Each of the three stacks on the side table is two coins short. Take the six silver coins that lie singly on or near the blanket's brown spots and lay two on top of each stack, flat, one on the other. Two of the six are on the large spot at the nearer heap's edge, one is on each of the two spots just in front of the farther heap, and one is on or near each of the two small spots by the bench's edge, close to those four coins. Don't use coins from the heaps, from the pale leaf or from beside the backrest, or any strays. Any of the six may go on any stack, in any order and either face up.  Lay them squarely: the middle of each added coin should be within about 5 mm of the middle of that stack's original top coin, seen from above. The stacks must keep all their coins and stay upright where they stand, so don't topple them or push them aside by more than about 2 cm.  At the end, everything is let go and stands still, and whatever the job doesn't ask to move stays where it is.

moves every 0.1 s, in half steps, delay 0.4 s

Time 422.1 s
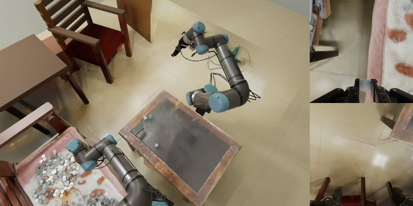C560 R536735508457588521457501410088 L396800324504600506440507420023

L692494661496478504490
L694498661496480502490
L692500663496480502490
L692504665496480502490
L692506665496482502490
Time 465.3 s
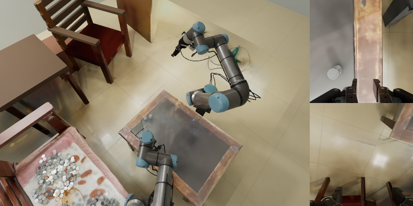C560 R536735508457588521457501410088 L486800329500600502431501427032

L324564338510540500500
L326570340510542500500
L326580342510540502500
L328588344510540502500
L334594352508536502500
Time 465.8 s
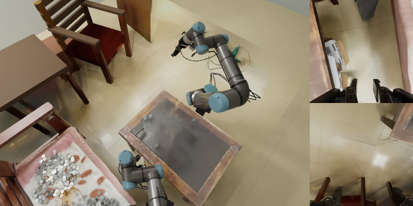C560 R536735508457588521457501410088 L458805305500600507418504442032

L341598360508534502500
L361594379506530500500
L378586399506526500500
L406572424506520500500
L429558446504514500500
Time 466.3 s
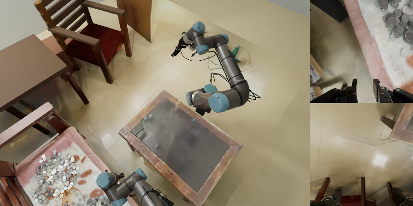C560 R536735508457588521457501410088 L432817282501599512408506461032

L453540467504510500500
L472524481
L484514490
L492506496
L496504498
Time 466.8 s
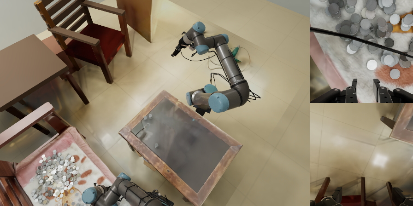C560 R536735508457588521457501410088 L415828268503599514404507473032

hold
hold
hold
hold
hold
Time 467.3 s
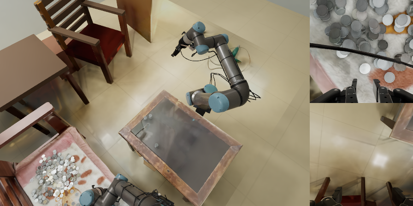C560 R536735508457588521457501410088 L412831266503599515404507475032

hold
L484504496
L470510491
L444520483
L423530478500498502500
L423538478
L432544482
L452542487
L470538493
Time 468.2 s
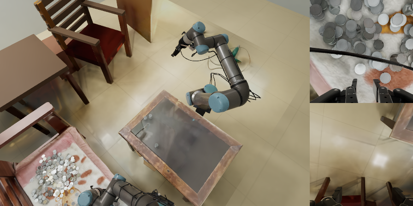C560 R536735508457588521457501410088 L409832265503599515404507475032

L484530496
L492522500
L496514500
L498508500
hold
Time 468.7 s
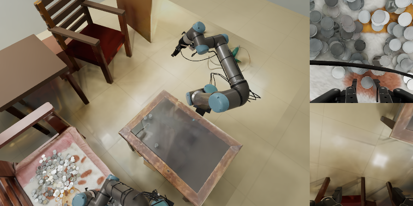C560 R536735508457588521457501410088 L400838263502599515404506474032

hold
hold
hold
hold
L502500498500500500468
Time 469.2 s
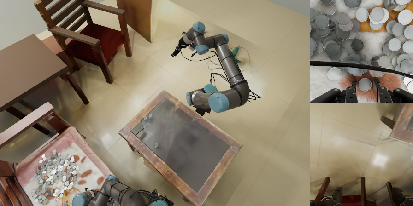C560 R536735508457588521457501410088 L399840263502599515404506474032

L502500498500500500468
L502500498500500500468
hold
L502500498500500500477
L502500498500500500477
L502486498500500500477
L502472498500498498490
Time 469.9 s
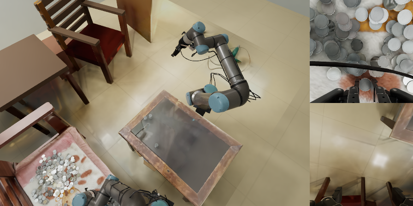C560 R536735508457588521457501410088 L399840263502599515404506474023

L502432500498494498490
L500394502498492500490
L508350512498486500490
L520316520496484500490
L553312545496480500490
L584318566494476500490
L618348593494474500490
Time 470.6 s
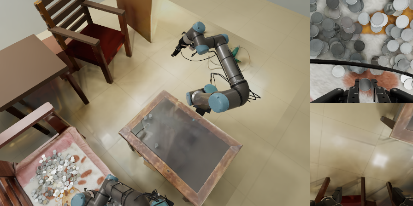C560 R536735508457588521457501410088 L400834262502599515404507472023

L645378611494472500490
L663410624494470500490
L675438632492468500490
L681458636492466500490
L685472638492466498490
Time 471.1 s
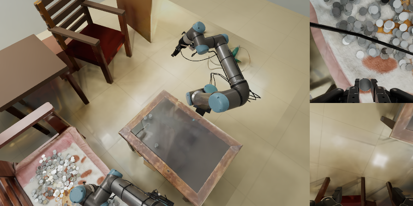C560 R536735508457588521457501410088 L409808270501599512408506462023

L687482640492464498490
L687488640492464498490
L687494640492466498490
L689498639492466500490
L689504639492468500490
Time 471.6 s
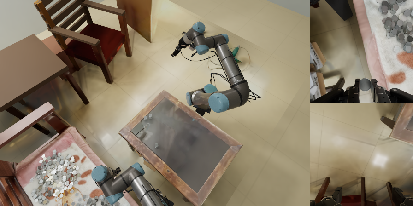C560 R536735508457588521457501410088 L434798291500600508415504447023

L689506639492470500490
L681508636494472500490
L675510632494474500490
L655512616496478500490
L637512603496480500490
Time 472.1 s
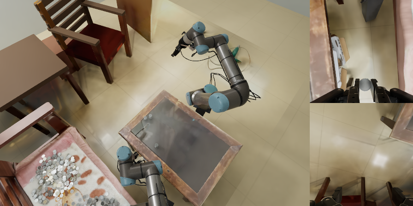C560 R536735508457588521457501410088 L462798312500600504426502432023

L606510579498486500490
L582508562498488500490
L553504541500494498490
L533502525
L518500514
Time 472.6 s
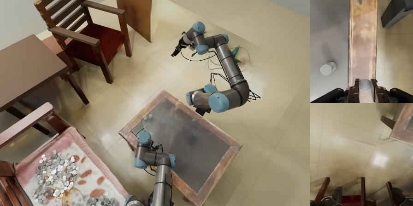C560 R536735508457588521457501410088 L488800332499600500436499423023

L510498508
L506498506
L504498504
hold
hold
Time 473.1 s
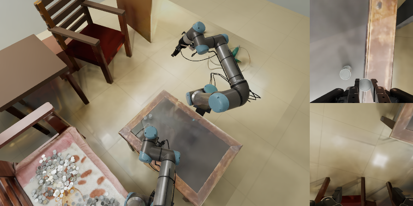C560 R536735508457588521457501410088 L494801336500600500438499421023

hold
hold
hold
L508504508
L518510516
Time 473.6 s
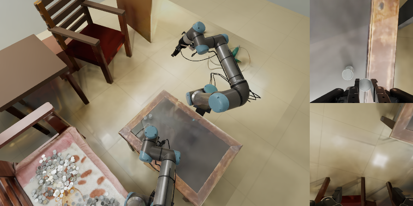C560 R536735508457588521457501410088 L495800337500600500439500421023

L535520527
L547530537
L543534535
L537538529
L524532519
L516528512
L508522504
L504516500
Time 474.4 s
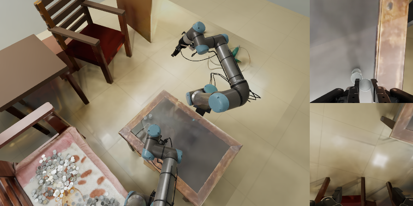C560 R536735508457588521457501410088 L500804341500600500438500421023

L502510500498498502514
L500508498498498502509
L500506498498498502509
L498504498498500502509
L498502498500500500508
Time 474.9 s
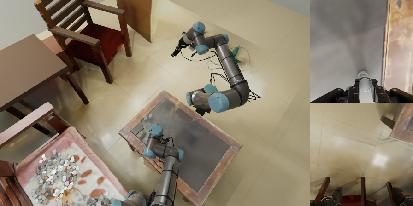C560 R536735508457588521457501410088 L502807343500600500438500421023

hold
hold
hold
hold
hold
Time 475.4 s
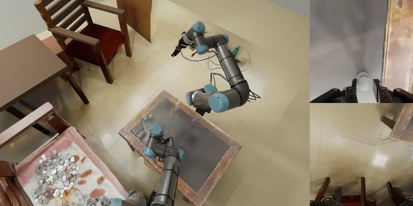C560 R536735508457588521457501410088 L502808343499600499439499421032

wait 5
L498488502
L496476504
L478450519
L461426533
L423412562500500500540
L392406585500500500540
L364414605500500500540
L347422618500500500540
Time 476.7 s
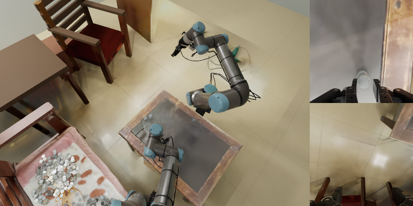C560 R536735508457588521457501410088 L501805343500600500439500421032

L343436620500500500540
L345448618500500500531
L362462603498500500516
L378470591498500500516
L406480570498500500510
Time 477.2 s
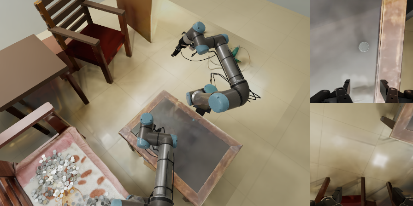C560 R536735508457588521457501410088 L486792356500600500439500421064

L427486554
L453492535
L472496521
L484498512
L492500506
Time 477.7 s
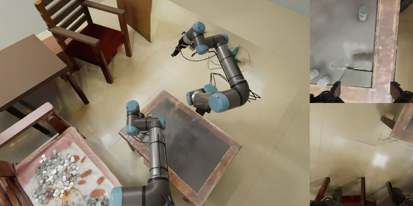C560 R536735508457588521457501410088 L466786371500600499439500421087

L496500504
hold
hold
hold
hold
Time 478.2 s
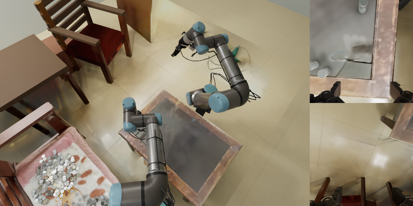C560 R536735508457588521457501410088 L462785374500600499439499421087

hold
hold
hold
hold
hold
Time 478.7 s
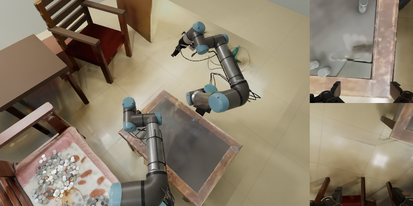C560 R536735508457588521457501410088 L461785374500600499439499421087

hold
hold
hold
hold
hold
